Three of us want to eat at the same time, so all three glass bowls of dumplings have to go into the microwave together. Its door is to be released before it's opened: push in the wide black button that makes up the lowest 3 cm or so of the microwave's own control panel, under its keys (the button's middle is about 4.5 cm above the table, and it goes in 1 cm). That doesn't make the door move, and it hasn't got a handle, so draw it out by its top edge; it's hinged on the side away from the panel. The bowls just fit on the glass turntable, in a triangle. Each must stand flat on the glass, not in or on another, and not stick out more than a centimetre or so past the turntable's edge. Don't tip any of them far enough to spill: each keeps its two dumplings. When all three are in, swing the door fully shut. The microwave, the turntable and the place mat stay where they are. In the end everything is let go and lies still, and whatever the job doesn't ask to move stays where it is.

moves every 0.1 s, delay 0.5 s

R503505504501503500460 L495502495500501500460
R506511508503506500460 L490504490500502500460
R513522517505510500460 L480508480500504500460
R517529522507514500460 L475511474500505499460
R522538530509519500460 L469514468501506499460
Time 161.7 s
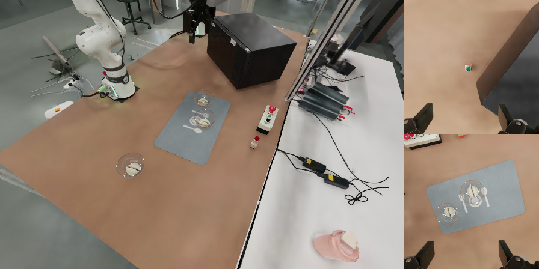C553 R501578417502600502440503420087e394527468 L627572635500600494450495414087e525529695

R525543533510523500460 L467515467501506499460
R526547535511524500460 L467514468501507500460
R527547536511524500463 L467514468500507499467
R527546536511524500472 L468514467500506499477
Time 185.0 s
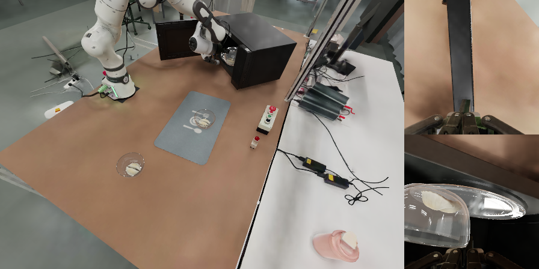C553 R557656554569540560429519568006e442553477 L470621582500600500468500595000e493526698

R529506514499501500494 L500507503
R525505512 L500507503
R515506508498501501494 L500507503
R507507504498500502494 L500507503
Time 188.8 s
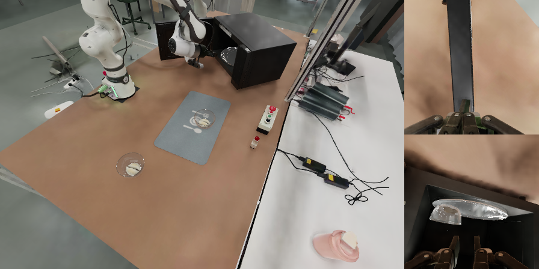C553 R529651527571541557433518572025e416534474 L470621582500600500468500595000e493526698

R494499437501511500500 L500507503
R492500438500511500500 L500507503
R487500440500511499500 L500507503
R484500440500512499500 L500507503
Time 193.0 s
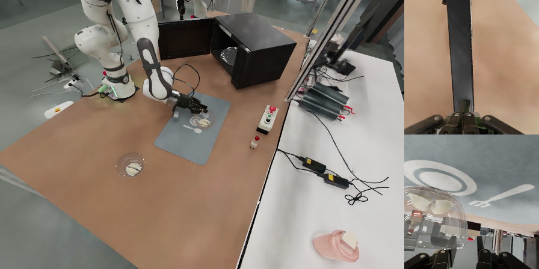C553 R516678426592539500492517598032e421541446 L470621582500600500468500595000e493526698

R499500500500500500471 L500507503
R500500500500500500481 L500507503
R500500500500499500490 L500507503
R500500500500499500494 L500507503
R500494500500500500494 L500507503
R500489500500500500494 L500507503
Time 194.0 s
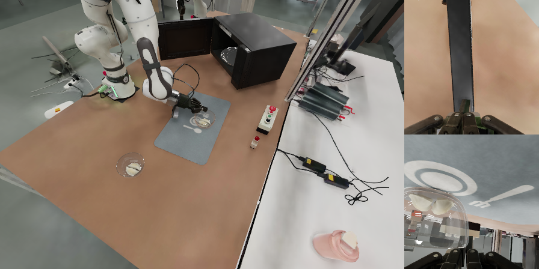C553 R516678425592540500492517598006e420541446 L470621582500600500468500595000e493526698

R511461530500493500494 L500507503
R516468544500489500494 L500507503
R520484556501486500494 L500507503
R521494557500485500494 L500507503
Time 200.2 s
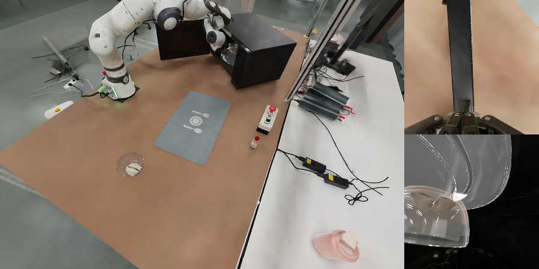C553 R565662604548541577412518545006e453581503 L470621582500600500468500595000e493526698

R501496500500500500509 L500507503
R497494494502500499500 L500507503
R493494488503500498500 L500507503
R487489479505500497500 L500507503
R485485473505500497500 L500507503
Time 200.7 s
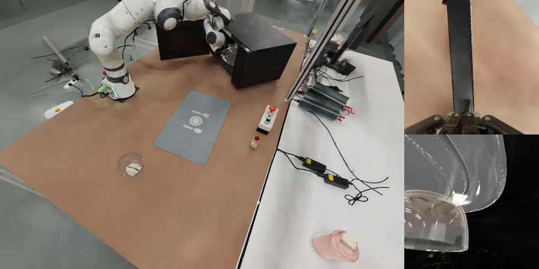C553 R564664604548542577412518545020e453581503 L470621582500600500468500595000e493526698

R475486468504499498500 L500507503
R468489466 L500507503
R455491457 L500507503
R448490450499500500500 L500507503
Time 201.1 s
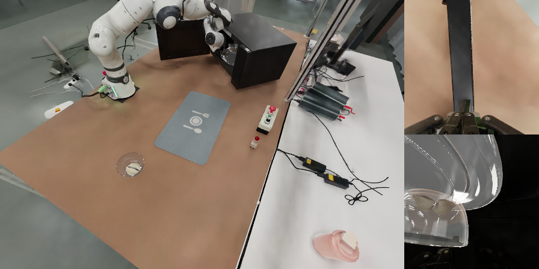C553 R563662601549539578413518545025e452577499 L470621582500600500468500595000e493526698

R442490443498500501500 L500507503
R442489443498499501500 L500507503
R447490440499500501500 L500507503
R453492435499502502500 L500507503
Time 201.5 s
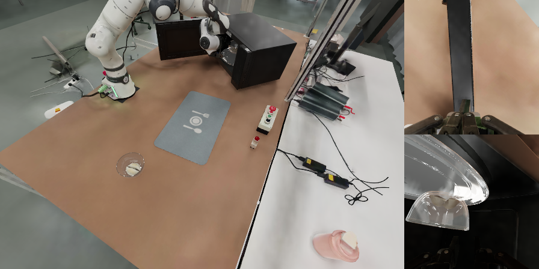C553 R553657587549535580413518546025e448563488 L470621582500600500468500595000e493526698

R469493428499504501500 L500507503
R480494425500505500500 L500507503
R490495422501507500500 L500507503
R492497421501508500500 L500507503
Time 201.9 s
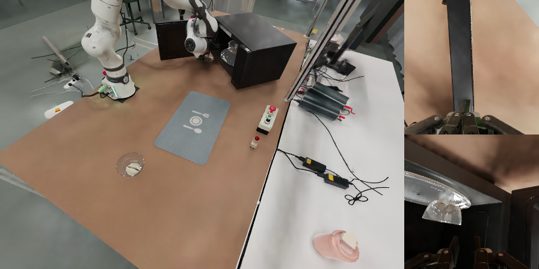C553 R531654563549538578413518546025e432544478 L470621582500600500468500595000e493526698

R493496423500508500500 L500507503
R492497424500508500500 L500507503
R489498424501508500500 L500507503
R487497423501509499500 L500507503
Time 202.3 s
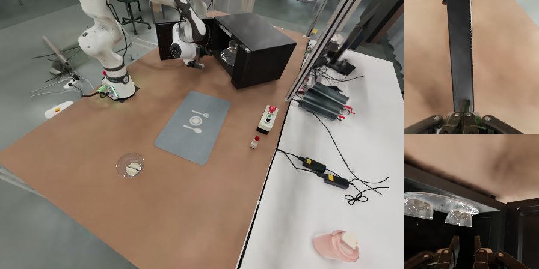C553 R520652531555540573417518552025e414533473 L470621582500600500468500595000e493526698

R484497424500509499500 L500507503
R482498425500509500500 L500507503
R479499426500509500500 L500507503
R478498425500509500500 L500507503
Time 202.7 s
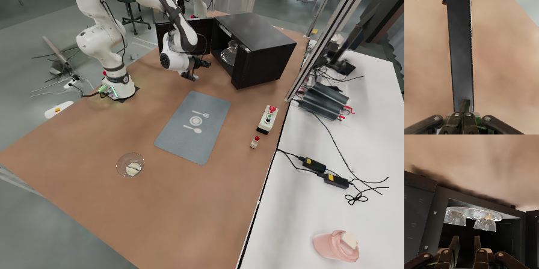C553 R517651497564540565425517564025e406530469 L470621582500600500468500595000e493526698

R475498427500509500500 L500507503
R472499429501509500500 L500507503
R468500430501510500500 L500507503
R466501430500510500500 L500507503
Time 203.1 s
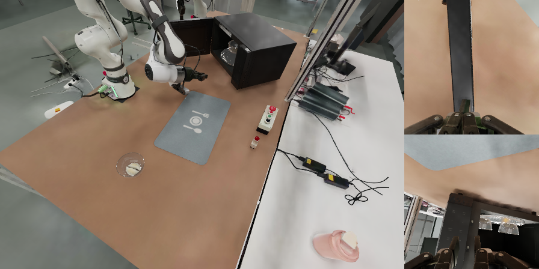C553 R511650463574540555435518574025e401529464 L470621582500600500468500595000e493526698

R463501432500510500500 L500507503
R461501434500510500500 L500507503
R456502437500511500500 L500507503
R454502438500511499500 L500507503
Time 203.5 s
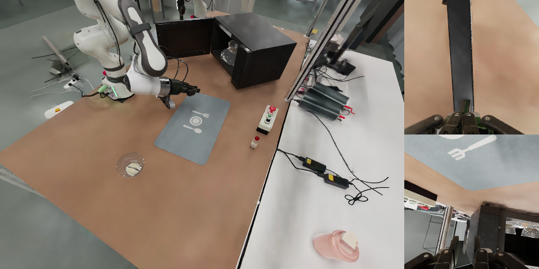C553 R500650431581540542448517584025e397529458 L470621582500600500468500595000e493526698

R449502442500511499500 L500507503
R446504444500510500500 L500507503
R443504450500510500500 L500507503
R443503453501510500500 L500507503
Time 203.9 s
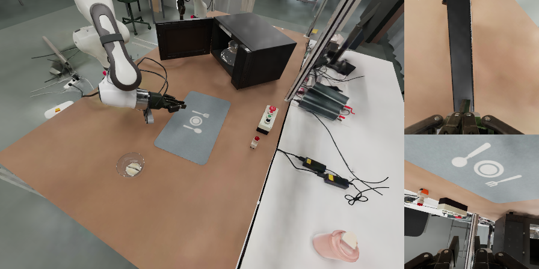C553 R483650401587540527463518591025e394530451 L470621582500600500468500595000e493526698

R445504459501509499500 L500507503
R448504463500508500500 L500507503
R458513471500507500500 L500507503
R465520477500506500500 L500507503
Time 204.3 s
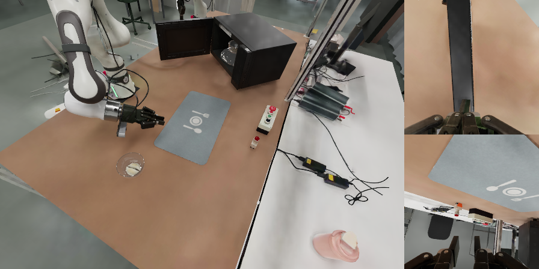C553 R461651375591540511481518596025e390532443 L470621582500600500468500595000e493526698

R477524485500503499500 L500507503
R483522488499502499500 L500507503
R491515492 L500507503
R494510495500501500500 L500507504
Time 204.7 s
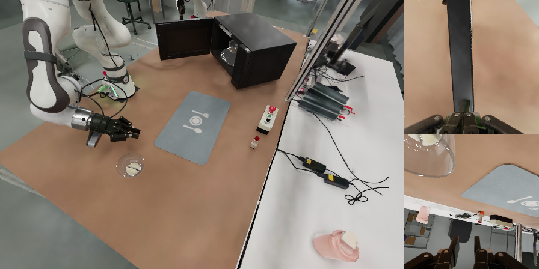C553 R437653358592540498495517598025e387535435 L470621582500600500468500595000e493526698

R498503498 L500507503
L500507503
L500507503
L500507503
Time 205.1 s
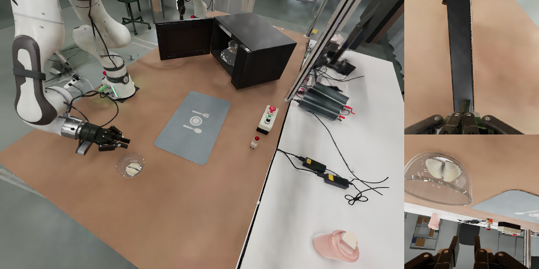C553 R427663351591540493500517598025e386540427 L470621582500600500468500595000e493526698

L500507503
L500507503
L500507503
L500507503
L500507503
R504505500500500500507 L500507503
R508511500500500500507 L500507503
R513522499500500500505 L500507503
R516528498 L500507503
R514526498 L500507503
R509522498 L500507503
